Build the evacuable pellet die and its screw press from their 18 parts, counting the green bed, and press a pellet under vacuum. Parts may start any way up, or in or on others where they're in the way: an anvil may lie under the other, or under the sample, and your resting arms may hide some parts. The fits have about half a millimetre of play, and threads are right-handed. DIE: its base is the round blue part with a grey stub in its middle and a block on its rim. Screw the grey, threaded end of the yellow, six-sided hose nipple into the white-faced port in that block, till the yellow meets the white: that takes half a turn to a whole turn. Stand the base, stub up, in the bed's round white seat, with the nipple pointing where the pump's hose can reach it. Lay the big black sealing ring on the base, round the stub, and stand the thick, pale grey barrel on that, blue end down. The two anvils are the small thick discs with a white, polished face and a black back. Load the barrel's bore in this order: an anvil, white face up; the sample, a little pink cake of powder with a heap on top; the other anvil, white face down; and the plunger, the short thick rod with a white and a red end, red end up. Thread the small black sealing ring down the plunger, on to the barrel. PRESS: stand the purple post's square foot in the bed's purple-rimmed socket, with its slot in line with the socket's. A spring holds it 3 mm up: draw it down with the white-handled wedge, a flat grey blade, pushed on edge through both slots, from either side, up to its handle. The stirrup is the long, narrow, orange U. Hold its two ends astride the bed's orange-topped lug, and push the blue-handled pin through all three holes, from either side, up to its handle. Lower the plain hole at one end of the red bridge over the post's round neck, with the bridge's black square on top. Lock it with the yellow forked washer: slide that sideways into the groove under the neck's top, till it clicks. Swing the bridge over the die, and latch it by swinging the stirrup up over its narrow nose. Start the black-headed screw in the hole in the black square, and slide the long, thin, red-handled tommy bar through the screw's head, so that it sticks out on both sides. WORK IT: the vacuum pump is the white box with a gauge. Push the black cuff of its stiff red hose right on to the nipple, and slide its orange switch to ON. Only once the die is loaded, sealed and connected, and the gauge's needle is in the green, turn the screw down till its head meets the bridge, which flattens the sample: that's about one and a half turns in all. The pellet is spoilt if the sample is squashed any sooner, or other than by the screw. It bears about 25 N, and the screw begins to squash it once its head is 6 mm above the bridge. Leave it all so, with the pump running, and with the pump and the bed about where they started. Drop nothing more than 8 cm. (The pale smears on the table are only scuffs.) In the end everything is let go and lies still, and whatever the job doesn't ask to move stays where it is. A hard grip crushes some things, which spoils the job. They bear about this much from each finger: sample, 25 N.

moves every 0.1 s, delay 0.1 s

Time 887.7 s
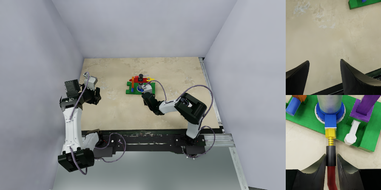C561 R499731376472551582594499533018 L422687355526570567594499465056

R502502498
R501502498
R501502498
R502502499
R502502498
R501502498
R501502498
R501502498
R501502499
R502502498
R501502498
R501502498
R502502498
R502502498
R501502498
R501502498
R502502498
R502502498
R501502498
R502502498
R502502498
R501502498
R501502498
R501502498
R502502498
R501502498
R501502498
R501502498
R501502498
R501502498
R501502499
R501502499
R501502499
R501502499
R501501498
R501501499
R501501499
R501502498
R501501499
R501501498
R501502498
R501502498
R501502499
R501502498
R501501498
R501501498
R501501499
R501501499
R501501498
R501501498
R501501499
R501502499
R501502498
R501501498
R501501499
R501501498
R501501498
R501501499
R501502499
R501501499
R501502498
R501501498
R501502498
R501501498
R501502498
R500501500
R500502502
R500502503
R499501503
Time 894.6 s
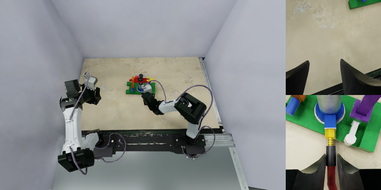C561 R499732377473551582594497533018 L422687355526570567594499465056

R499500502
hold
hold
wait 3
R499500504500500500490
R497500506
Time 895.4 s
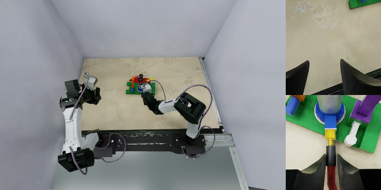C561 R499732377473552581594497533018 L422687355526570567594499465056

R497500506
R497500505
R498501504499499499490
R497501504
R497501504
